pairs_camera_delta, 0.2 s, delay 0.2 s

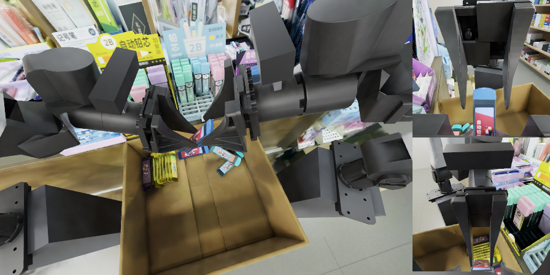R 5 -15 284, -93 14 33, 5 -86 51, 54. L -29 1 317, 98 12 15, -3 87 -49, 27. Camera 519, 0 -48 -88

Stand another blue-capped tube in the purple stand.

R: position x=+0 y=+1 z=+0 rotation rx=+0.9 ry=-0.4 rz=+0.1 grip=+1 | L: position x=-1 y=+0 z=-5 rotation rx=+0.1 ry=+1.0 rz=-0.3 grip=-10
